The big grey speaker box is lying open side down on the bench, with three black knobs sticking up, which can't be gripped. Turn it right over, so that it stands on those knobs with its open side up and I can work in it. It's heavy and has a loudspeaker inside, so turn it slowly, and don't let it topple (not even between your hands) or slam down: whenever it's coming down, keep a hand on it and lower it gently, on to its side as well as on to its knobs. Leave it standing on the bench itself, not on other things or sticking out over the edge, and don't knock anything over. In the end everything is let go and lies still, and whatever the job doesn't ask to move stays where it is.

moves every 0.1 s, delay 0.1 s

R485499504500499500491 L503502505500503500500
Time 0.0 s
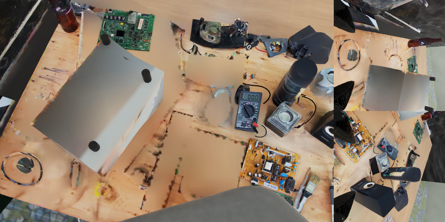C570 R617699288468558575592498540093e588642171 L394698280527557577594502465093e434646168

R471498507500498500491 L506504510500505500500
R461497509500497500493e504491491 L508505513500507500500e476493500
R474498506e512487491 L506504509500505500500e477490496
R472500503498498500491 L506506505499505500500
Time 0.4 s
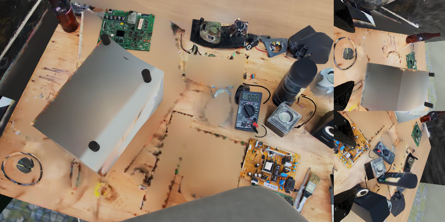C570 R607697291467558574591498542084e588641170 L396699284533557575591502459093e429645170

R468501505498498500491 L508507508499506499500
R460497509500497500493e507495498 L509506512500507500500
R473498506e512492498 L506503509500504500500e483494502
R472499504499497501490 L506504508500504500500e483493502
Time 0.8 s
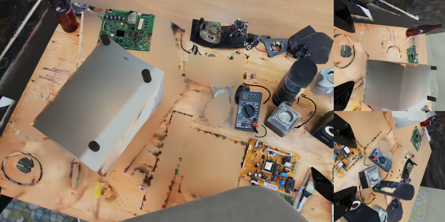C570 R597697294466559573590498543076e590639168 L399701286538557573588502453093e424644171

R468500506499498500491 L507507508499506500500
R461497510500497500493 L509507511500507500500
R472497507e510498504 L506503509500505500500
R473497508500498500491e513498506 L506504508500505500500
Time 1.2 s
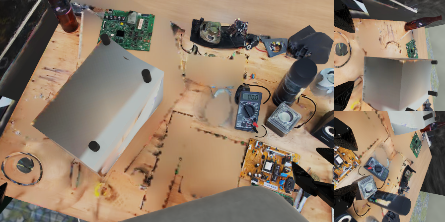C570 R585697297464560572589498545068e592639169 L402703290543557570585502447093e419643174

R469500507499498500491 L507505510500506500500
R460498510500497501493 L509506512500506499500
R473498507 L506504509500504500500
R473497508500498500490 L506504508500505500500
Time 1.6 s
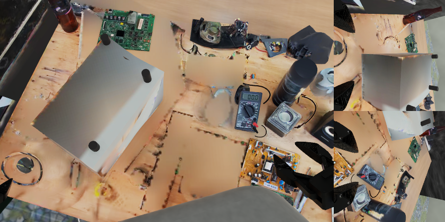C570 R572696301462560570588499548059e594640173 L405705293548557566580501440093e415644179

R469499509499498499491e506507514 L507505510500506500500
R460496512500497500493e505509518 L508506512500506500500
R472498507 L506504508500504500500
R473498508501498501490 L506504508500505500500
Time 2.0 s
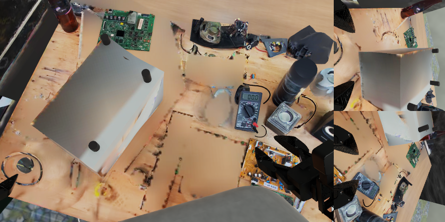C570 R561696305461561569587499550051e595644178 L408706297553557563576501435093e413645184

R470500510500498500491 L508506509500506500500
R461499511500497500493 L509506512500507500500
R472497509 L506504508500505500500
R473498508500498501490 L506504508500504500500
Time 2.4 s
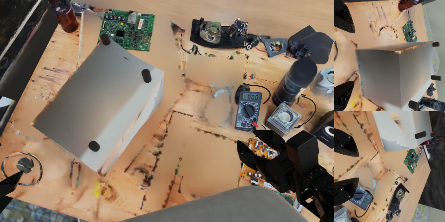C570 R551697308460562568586499551043e594647183 L410708300557557559571501430093e411646188

R470500510500498500491 L508506509499505500500
R462500512500497500493 L509506511500507500500
R473500509 L506504508500505500500
R473500510500498501490 L506505507500504500500
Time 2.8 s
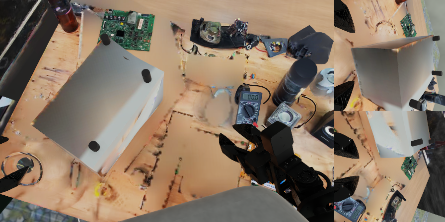C570 R540697312458562566584499554035e591652191 L413710303561557554566501425093e409646194

R470503511499499500491 L508506508500506500500
R462502513500498500493e490511528 L509507510500507500500
R473500509e497506521 L506504508500504500500
R475502509500498500490 L506504508500504500500
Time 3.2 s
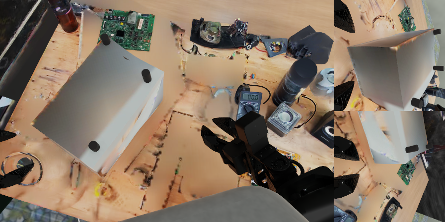C570 R529698317457562566584499555026e587656199 L416712306565557550560501420093e408647200

R471505512499498500491 L508506508500506500500
R463504514499497500493 L510507510500507500500
R476503510 L506505507500504500500
R476504511500498500491 L506505506500504500500
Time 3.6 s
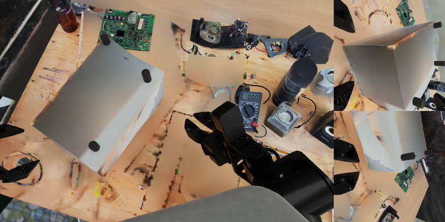C570 R517700322455563563582500558018e582658209 L420715309569557545554501416093e408648207

R473508514500498500492 L508507507499506500500
R467508515500498500494e489503528 L510507509500506500500
R477505512e496501523 L507504507500504500500
R482506511500498500490 L506504504500504500500
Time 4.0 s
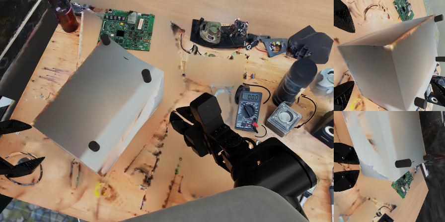C570 R508703327455564563581500559010e579660216 L423717311572557540548500413093e408648212

R486508511500498500490 L506504504500504500500
R486508509500499500495 L505504504500503500500
R488506508 L504503503500503500500
R490505507e503498515 L504503502
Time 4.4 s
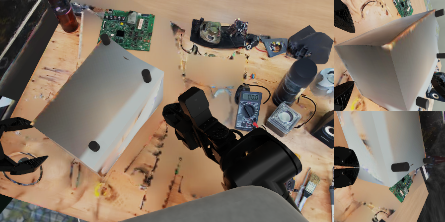C570 R502706331454564562580500560000e577659223 L425719312574557536544500410093e408648216

R493504506500499500500e507497515 L504503502
R496503505 L503502501500502500500
R495502504 L502501502
R494503502 L502501502
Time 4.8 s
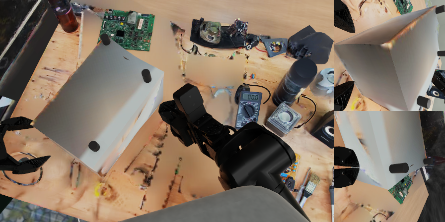C570 R501707333454564561580499561000e578659226 L426719312574557535542500409093e408648218

R494502503e504498510 L502501501
R495502503e506497512 L502502501500501500500
R497501504 L502501501
R498501501
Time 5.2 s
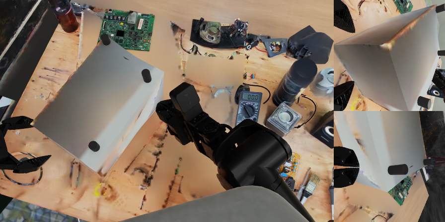C570 R499708334453564561580500561000e579658229 L426720313575557534541500409093e409648219

hold
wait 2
R493504504 L507504501
R487509508 L514508503
R486509510 L516508502
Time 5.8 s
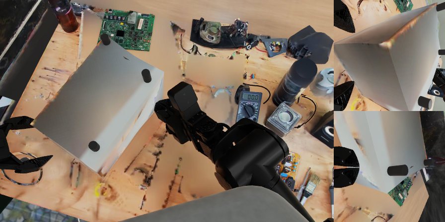C570 R496710336453564561579500561000e578658231 L429722313575557534541500409093e409649219

R488506510e495496517 L514506501
R492502508500499500500e502495517 L511503496
R494500507500497500500 L510502491
R495497507500496500500 L512501486500500499500
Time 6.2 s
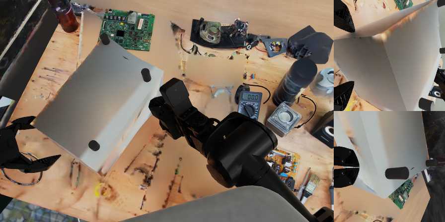C570 R494713339453565560579500561000e577657236 L432722313574558535542501409093e411650217

R495496506501495501500 L513502484499499498500
R495495506501494501500 L516502480499498498500
R495496507501493501500 L519502478500498498500
R494495508501493501500e510491519 L521502476500498498500
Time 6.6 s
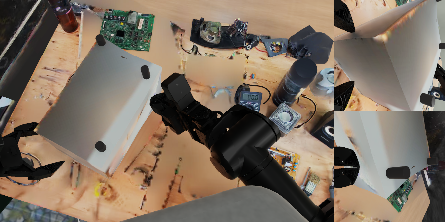C570 R495713341450565557575499566000e579655240 L435722309573557538545501411093e412651210

R494495507500493501500e510490519 L521503476499498498500
R493495506500493501500 L522502476499498498500
R491495506501493502500 L522503476499498498500
R490495505501492502500 L523503476499498499500
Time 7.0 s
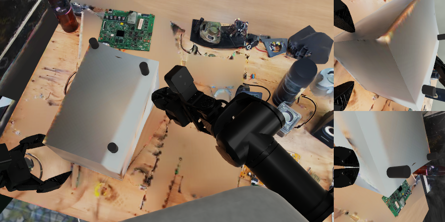C570 R495713344445565552569499573000e582652247 L441722301572555542550501414093e415651197

R490495504501492501500 L523503477499498499500
R489495504500492501500 L524502477499498498500
R488495503500492501500 L524502478499498498500
R487495503500492502500 L524503478499498498500
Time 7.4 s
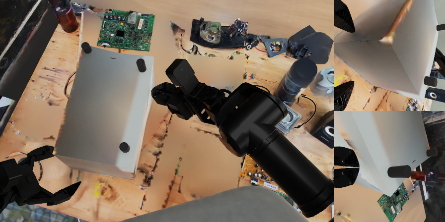C570 R494713347441565547561499579000e582649252 L447722294570555546554502416093e420650188

R487495502501492502500 L524503479500498498500
R486495501501492501500 L525503480499498498500
R486496500500492501500 L527503480499498498500
R484496500500492502500 L528502481499498498500
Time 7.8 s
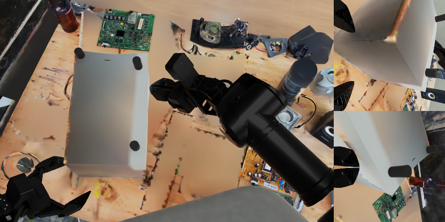C570 R493713349437565542555499584000e582647255 L452722289568554549558502418093e423650181

R500500500500500500500 L500500500500500500500
R500500500500500500500 L500500500500500500500
R503500497 L496500504
R504499499 L498502502
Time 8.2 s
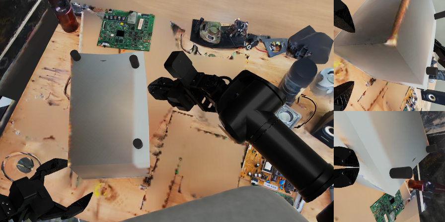C570 R492713349435565540552499585000e582646257 L453722289566555551559503420093e425649179

R502500499 L497500502
hold
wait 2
R498498507500500501500 L499490499501506497500
R497497515501500502500 L499481498502512494500
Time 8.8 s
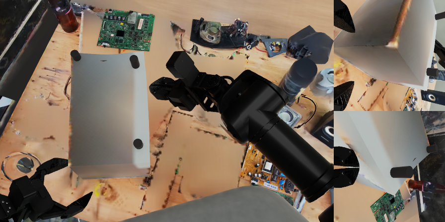C570 R492713349435565540552500586000e582646257 L453721288570553548556501417093e423649181

R497495521502500503500 L495477501503513494500
R498495521502501503500 L496477500503513494500
R495496512 L500486498503513494500
R491496502 L503496496503513494500
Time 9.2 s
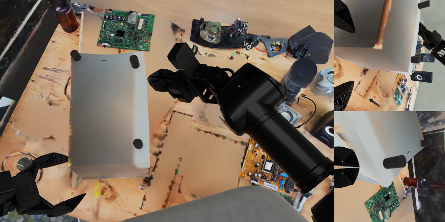C570 R491712356433561541552499585000e579645260 L453712287583544535539500408093e417649187

R488496498500499500500 L508502493501508496500
R484494497 L512503492500503498500
R482494497500496501500 L516502490
R481495497500495502500e494493510 L517502488
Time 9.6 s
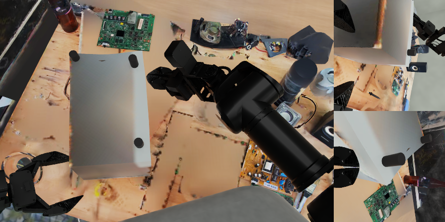C570 R490712357434563542552498585000e577644262 L454712285586540531534501406093e416650190

R480496497500494502500e492491512 L518501489
R479497497500493501500 L519500490500500499500
R479497497499493501500 L521500489
R478497497499493501500 L522500489
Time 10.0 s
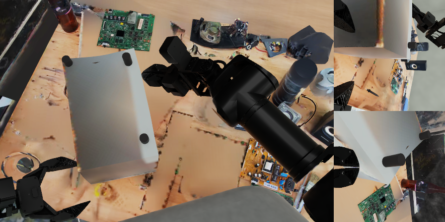C570 R487712358432562538548499588000e574641265 L458712283586540532534501406093e418649187

R481498497500493502500 L524500491
R483500496500493502500 L525499492500500498500
R487501496499493501500 L527499494
R489501497499493501500 L528500495
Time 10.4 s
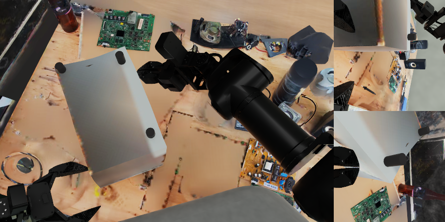C570 R483712359429562533541499591000e570638269 L465712280586540532535501406093e421649183

R501495502500496501500 L531501496
R512490506 L534502495
R516480507500501502514e524494504 L534501497500500498500
R517474509501505502507e530496500 L532500499
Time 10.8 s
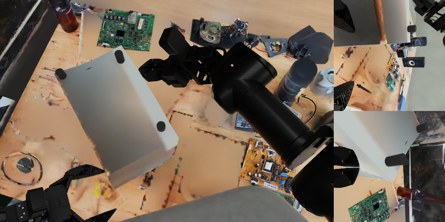C570 R485709361426561530538500593000e570636271 L475713278586539533535501406093e425650181

R519474507502505502508 L532499502e504501500
R516473504501505503500 L531499503500500498500e501501501
R520475504501507503507 L531499504
R519473502501507504506 L530499506
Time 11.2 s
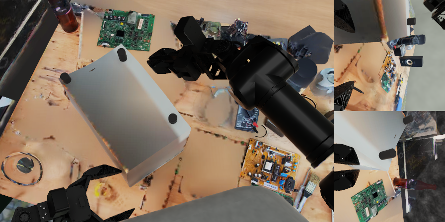C570 R494698363427558538546500589009e583636268 L487713279586538533536499407093e428651181

R521476499501506504509 L531498509501499499500
R522476499501506503506 L530497510501497499500e504503503
R523477496501506503509 L530497511501496498500e502502504
R500500500500500500507 L500500500500500500500
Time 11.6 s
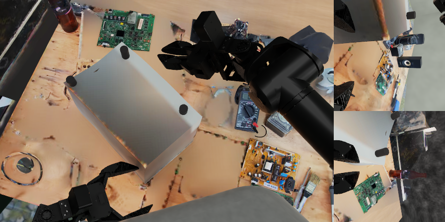C570 R502688362428553545554501584018e592637264 L496713282585537537540500408093e430652181

R500500500500500500505 L500500500500500500500
R500497498 L493502503
R506494501 L502501501
hold
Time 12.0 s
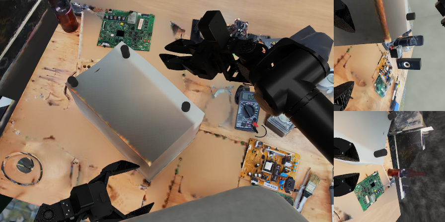C570 R502688362428553545553501585022e593637263 L496713282585537537539500408093e429652182

Le507501498
Le507501499
hold
hold
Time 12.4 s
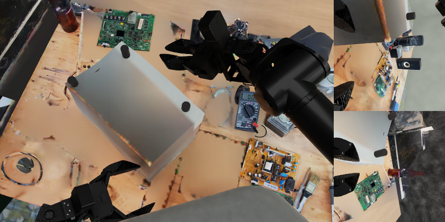C570 R502688362428553545553501585022e594637263 L496713282585537537540500408093e430652182

hold
hold
R507494499500502501540 L503499507
R514488498501505502540 L506498513
R518485496501506502540 L509497514
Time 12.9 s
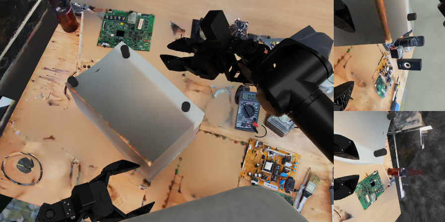C570 R504687362429553547555501583040e595637261 L496713283585537537540500408093e430652182

R518486492501505502540 L511498511e493502510
R518487490501505503532 L513498511e492502510
R518489489500505503521 L514498510500499500500
R517491487500505502509 L516498511
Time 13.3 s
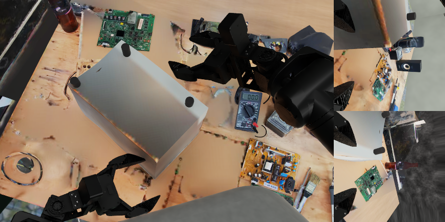C570 R511681359431550553562502579086e603638255 L500713287585538537540500408093e429654186

R517490487501506502500 L517497511501498499500
R516492484501506503500 L518496513e500503510
R515494483501505503500 L517497513501498499500e497503511
R515494482501505502500 L517497513501498499500
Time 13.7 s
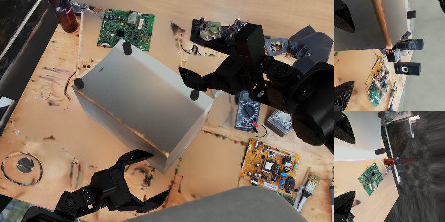C570 R517677353434547559568504573092e609638246 L506713291584537540543499410093e431655188

R515494482501505502500 L517498512
R514495481501505503500e511504473 L517497513501498499500
R514497480500505503500e510504472 L516497514e500504513
R500500500500500500500 L500500500500500500500
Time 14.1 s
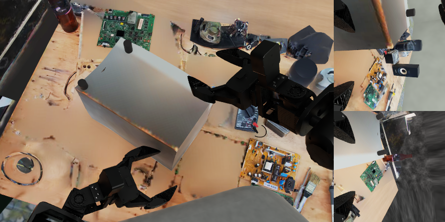C570 R523675345438544565574505567092e614638237 L510714294583537542546499411093e432656190

R500500500500500500500 L500500500500500500500
R501497500 L500501504
R501501495
hold
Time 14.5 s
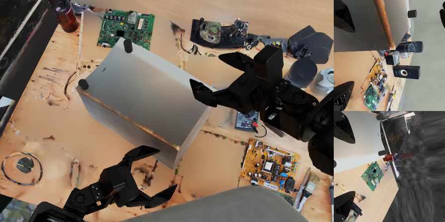C570 R523675345438544565574505567092e615639235 L509714293583537542545499411093e432656190

hold
hold
R508496489501504501500 L485496500499500499500
R516494478501507502500 L471493500497501499500
R514497475500506502500 L468495501
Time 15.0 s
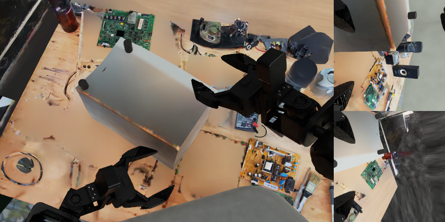C570 R526673341441542569577505563092e617638230 L504713293584537540545497411093e430655190

R513500474500506502500 L469494506498501500500
R513499470501507503500 L467494508497501499500
R512501471500507502500 L468494511498500499500
R509504470500507502500 L469494513498500499500
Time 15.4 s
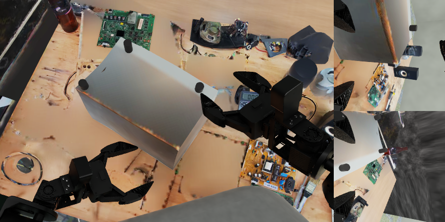C570 R531672331447539575583507555092e621636217 L492710296585537538544493410093e424654192

R508503469500507503500e503497463 L468494514497501499500
R507506470499506502500e501497466 L470494515
R505506471500507502500 L471493516498500500500
R503506468501508503500 L470493516496501499500
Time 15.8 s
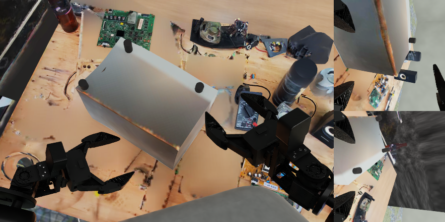C570 R534672321454536581588508546092e622634205 L481707300586537536542489410093e419653197

R501509468500506503500 L471493517
R497513468499506503500 L471493519498500500500
R495514468500508502500 L471493519497500499500
R493514469499506503500 L473493519497500499500
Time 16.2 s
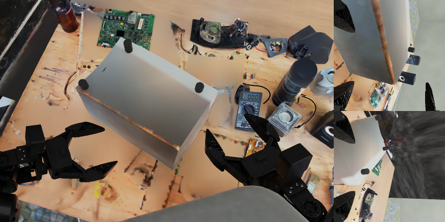C570 R534675310462533587592510537092e619634193 L470704308587537533541485410093e415652204

R489516472499506503500 L474493520497501499500
R488519474500508502500 L472492522497501499500
R485519475499506503500 L474492522
R481520480499506503500e469514477 L476492523498500499500
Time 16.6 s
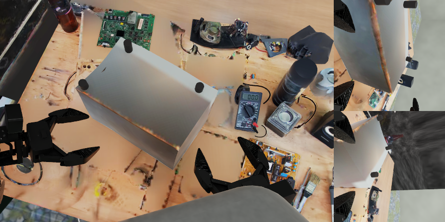C570 R530680301468531590595513529092e611636185 L462702314588537531540481410093e412651213

R478521485500508503500e461518479 L476492524497501499500
R478520486499507503500 L478492523497500499500
R476519493500506503500 L482492526497500499500
R475517499501507503500 L485494527497501499500
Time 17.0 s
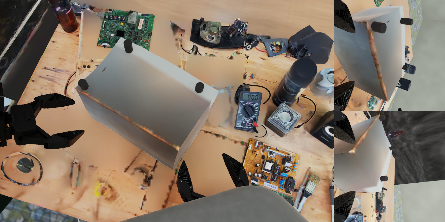C570 R522688296478529593597517518092e597643179 L452699324588537528539476411093e410648225

R475517499500506502500 L486493527
R484510499500503501500 L492496517499500499500
R487507502500503501500 L500498514498501499500
R488507505501503501500 L504499513
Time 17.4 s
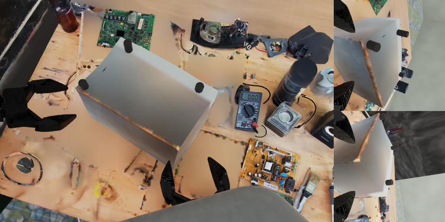C570 R516692297483528595598518512092e587648179 L449697332589537527538474411093e411646234

R486506504501503502500 L505497515
R489506503 L504499511499500500500
R490504502500501501500e496507511 L504499509
R493503502500502500500e500507513 L503499507499501499500
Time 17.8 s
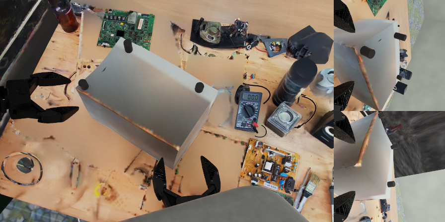C570 R512695299487527595598520507092e581650181 L450696337589537526538473411093e413645241

R492502502 L503500506
R491503501 L503500506
R493503501500501501500 L503500506499500500500
R494502501 L503499506
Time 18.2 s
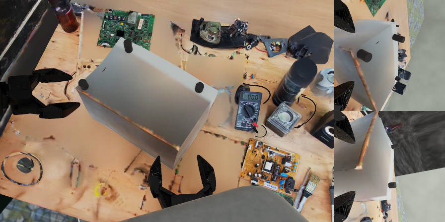C570 R510696300489527596598520506092e581652184 L451696339589536526537472411093e414644243

R494501501e503505512 L502500504
R496500500e506504512 L502500502
R496500500
R497500499
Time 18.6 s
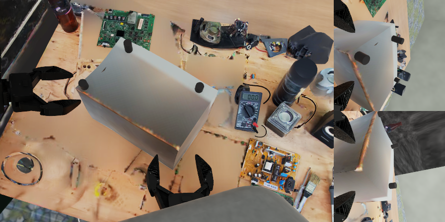C570 R509696300490527596598520505092e581653186 L451696340589537526537472412093e414643245

hold
hold
hold
hold
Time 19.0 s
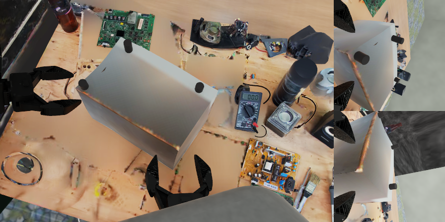C570 R509696300489527596598521505092e580654188 L452696340589537525537471412093e415644245

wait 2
R498503510 L508503501
R495506521 L516506502
R494506527 L521507502
R495505528 L520508501
R495503519e498507522 L515505499
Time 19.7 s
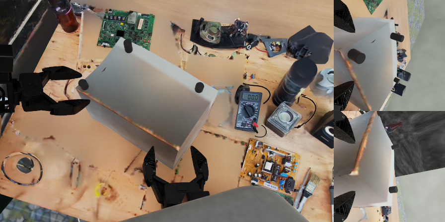C570 R507699307489527596598521506092e578656191 L457697341590537525537472411093e416645245

R495500511e502505520 L510503497
R492499505 L506502496
R492499504 L507501494
R492499504 L509501493
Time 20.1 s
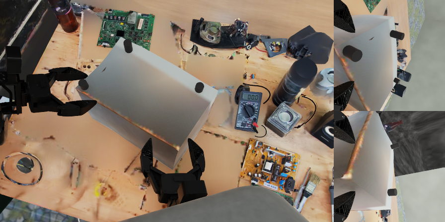C570 R505699311490527596598520505093e578658197 L460698341589537527538472412093e417646243

R490499505e499503514 L511501492
R489499502501497501500e505502515 L510501487499501499500
R489498498501495501500 L510501483499500498500
R500500500500500500500 L500500500500500500500
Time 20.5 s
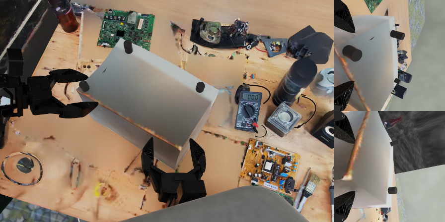C570 R507700312492527596598520502093e578658198 L461698340588538529540473413093e417647241

R500500500500500500500 L500500500500500500500
R500499504 L502500500
R500499505 L501500498
R500499504 L501500498
